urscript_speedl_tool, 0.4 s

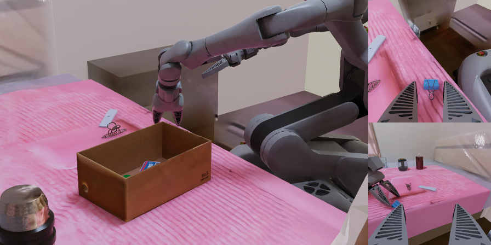R 58 671 2144, -90 37 -24, -27 -3 96, 119. L -60 793 1912, -5 82 57, 100 1 7, 65. Camera 833, 0 38 92, 100 0 0

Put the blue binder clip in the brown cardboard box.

speedl(in_tool([0.000, 0.000, 0.000, 0.00, 0.00, 0.00]), a=5) # right
rq_move(2) # right
speedl(in_tool([-0.005, -0.001, 0.024, 0.00, 0.00, 0.00]), a=5) # left
rq_move(115) # left
